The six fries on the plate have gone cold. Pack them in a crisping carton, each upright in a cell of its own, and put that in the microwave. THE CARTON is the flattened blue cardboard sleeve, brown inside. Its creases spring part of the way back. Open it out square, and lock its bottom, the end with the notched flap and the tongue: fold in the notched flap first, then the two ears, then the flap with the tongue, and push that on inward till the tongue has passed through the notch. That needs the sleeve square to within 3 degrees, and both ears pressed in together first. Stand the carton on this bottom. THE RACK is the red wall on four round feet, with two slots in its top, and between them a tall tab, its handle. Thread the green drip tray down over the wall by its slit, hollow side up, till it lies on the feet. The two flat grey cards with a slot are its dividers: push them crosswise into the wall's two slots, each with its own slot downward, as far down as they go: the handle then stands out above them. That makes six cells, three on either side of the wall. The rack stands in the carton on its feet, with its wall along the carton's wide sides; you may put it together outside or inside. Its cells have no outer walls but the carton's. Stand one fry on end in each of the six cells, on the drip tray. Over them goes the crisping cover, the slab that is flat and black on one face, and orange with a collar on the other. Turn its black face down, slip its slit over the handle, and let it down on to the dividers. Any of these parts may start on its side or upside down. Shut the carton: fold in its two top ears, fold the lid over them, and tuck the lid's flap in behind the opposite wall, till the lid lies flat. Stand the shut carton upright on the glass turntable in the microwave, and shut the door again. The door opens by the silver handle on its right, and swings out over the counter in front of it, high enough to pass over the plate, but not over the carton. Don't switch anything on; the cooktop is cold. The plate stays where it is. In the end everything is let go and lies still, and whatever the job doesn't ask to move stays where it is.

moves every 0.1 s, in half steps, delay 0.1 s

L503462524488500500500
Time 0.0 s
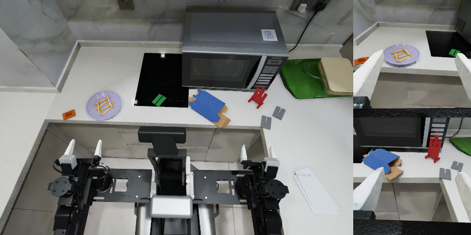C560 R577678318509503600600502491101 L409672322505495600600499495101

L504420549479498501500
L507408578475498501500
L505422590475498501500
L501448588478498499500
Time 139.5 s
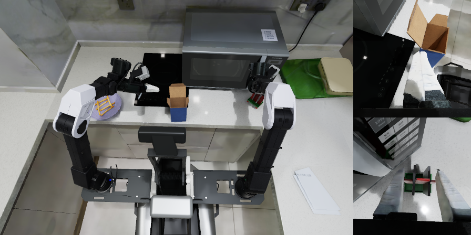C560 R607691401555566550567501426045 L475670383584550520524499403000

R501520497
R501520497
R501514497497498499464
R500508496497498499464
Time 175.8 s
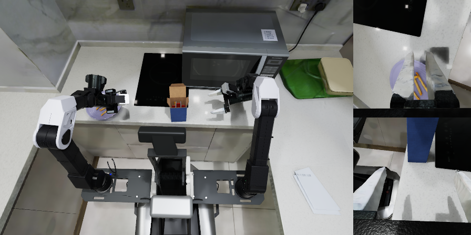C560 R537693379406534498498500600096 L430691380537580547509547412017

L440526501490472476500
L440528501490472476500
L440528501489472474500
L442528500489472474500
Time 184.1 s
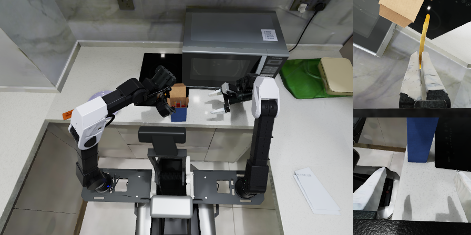C560 R537693379406534498498500600096 L482658376510568572408535480006

L555504495511522526500
L549506496510520520500
L538506498508516516500
L528506500505512513500
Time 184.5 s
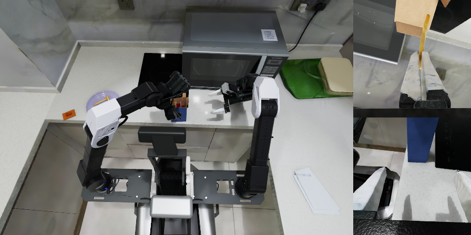C560 R537693379406534498498500600096 L491659375509565575402518496006

L523506500506510510500
L519506500505506509500
L516506500504506507500
L516506500504506507500
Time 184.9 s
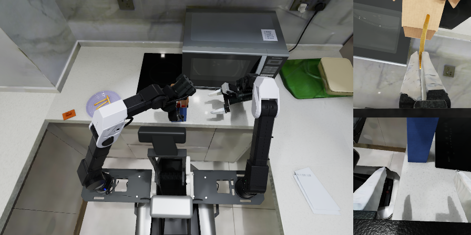C560 R537693379406534498498500600096 L495661375509563577401511503006

L513504499504506507500
L516506500502508508500
L512504500502504503500
L505500501
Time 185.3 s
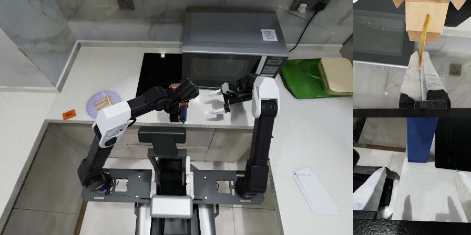C560 R537693379406534498498500600096 L498662375509563577400506507006

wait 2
L501496502
hold
L500518507492502495500
L500540516485504490500
L493548520481502495500
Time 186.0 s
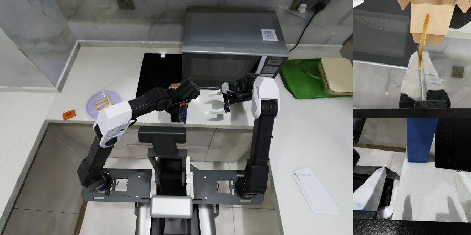C560 R537693379406534498498500600096 L500664375513564576401510509006

L491544520481498500500
L496542516482498501500
L496542516483498503500
L496542516485498502500
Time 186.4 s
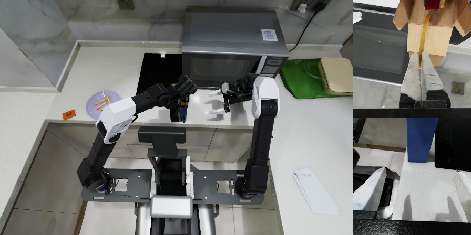C560 R537693379406534498498500600096 L499673378514573567401512508006

L497542514485498502500
L496544512487498501500
L496546512490498499500
L495530508
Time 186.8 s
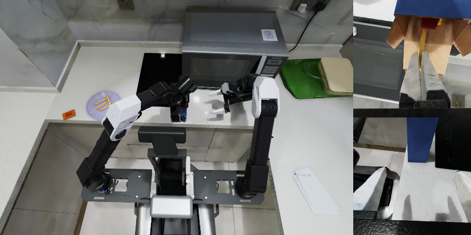C560 R537693379406534498498500600096 L499680380514579560401511507006

L494530506494500501500
L497528507494500501500
L496530509494498501500
L497522507
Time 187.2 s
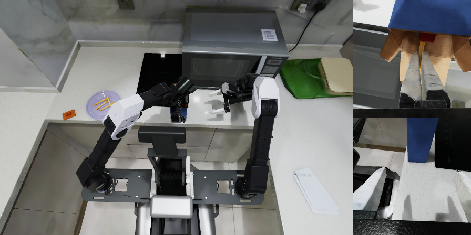C560 R537693379406534498498500600096 L499686381514581557401512506006

L496518505
L496516505496500500500
L495516503
L496516505
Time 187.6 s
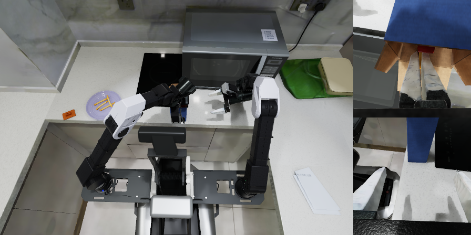C560 R537693379406534498498500600096 L499689382514582555401512506005

L498516504496500500500
L498518504
L496512505498498501514
L498504504498500501506
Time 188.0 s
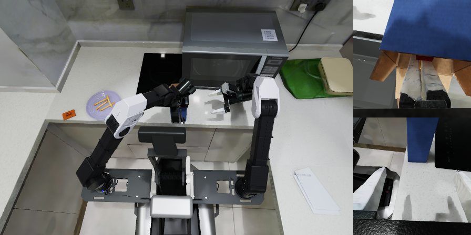C560 R537693379406534498498500600096 L499692382514583554401512506008

L497502502
L497502502
L497502502
L497502502
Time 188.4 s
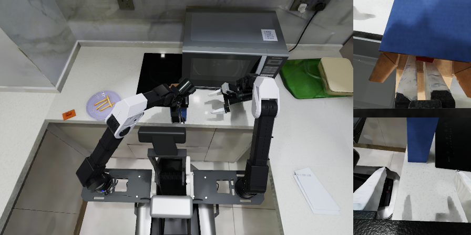C560 R537693379406534498498500600096 L499692383514583554401512506012

hold
hold
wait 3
L498470497
L497442495
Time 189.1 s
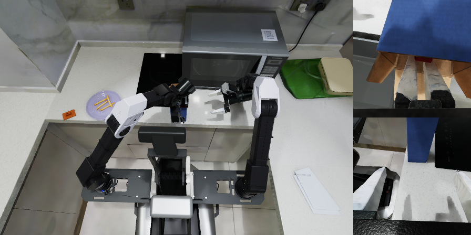C560 R537693379406534498498500600096 L499692383513584553401511506012

L493410488501494495500
L489394481504488491500
L478418490502476485500
L472448500502468480500
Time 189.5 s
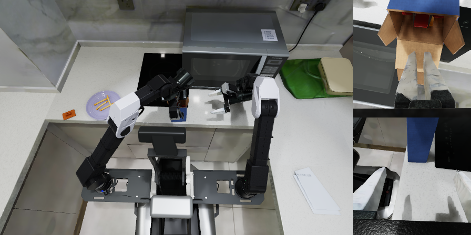C560 R537693379406534498498500600096 L496677380512584553401515499012

L465476507500464481500
L461482509501464483500
L462482511501466483500
L463482513500466481500
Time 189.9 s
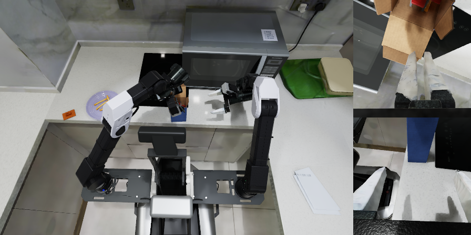C560 R537693379406534498498500600096 L491673381509583555406525477012

L462486514502464480500
L462490514502464480500
L461490512502464480500
L460492515503464482500
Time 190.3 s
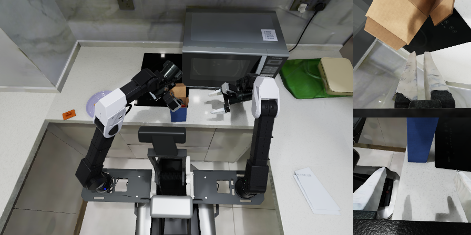C560 R537693379406534498498500600096 L484671383506582557419538455012

L459494513503466482504
L461496512502466480500
L458496511502464480500
L459498513505464481500
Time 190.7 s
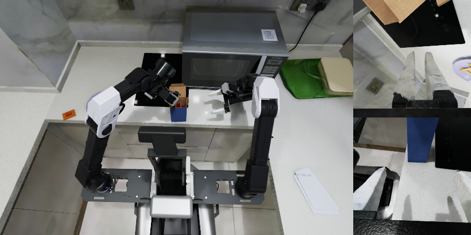C560 R537693379406534498498500600096 L476670386502581559439548437015

L458500511505466481500
L457500510505466481500
L455500511504466479500
L457502510504466479500
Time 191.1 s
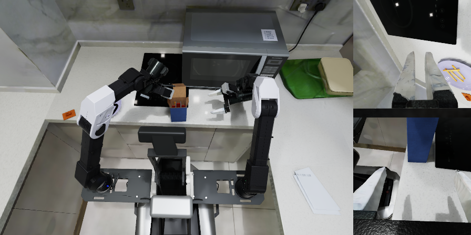C560 R537693379406534498498500600096 L467671389498579561467557425015

L457506510505464481500
L457506510507466480500
L456508508507466480505
L455508506507466480505
